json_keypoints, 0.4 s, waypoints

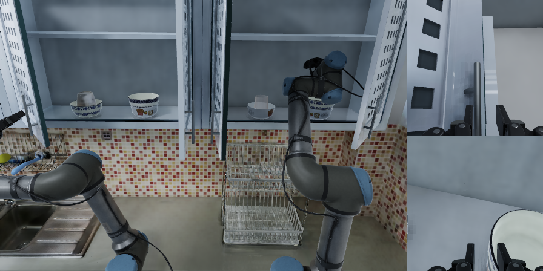R 562 -499 754, 81 0 -58, 12 -98 17, 28. L 171 657 758, 1 -88 47, -100 -1 0, 28. Camera -774 10 1057, 93 -1 -37, -1 -100 0
{"right": {"points": [464.2, -499.4, 823.7, 558.9, -475.3, 750.1, 564.8, -522.3, 758.0]}, "left": {"points": [169.7, 762.8, 701.2, 146.6, 656.6, 757.4, 195.1, 657.2, 757.6]}}

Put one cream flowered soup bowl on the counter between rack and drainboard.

{"right": {"points": [470.5, -509.0, 827.9, 563.3, -488.9, 750.7, 567.8, -536.3, 758.9]}, "left": {"points": [169.5, 762.8, 701.4, 146.6, 656.5, 757.5, 194.6, 657.1, 757.8]}}
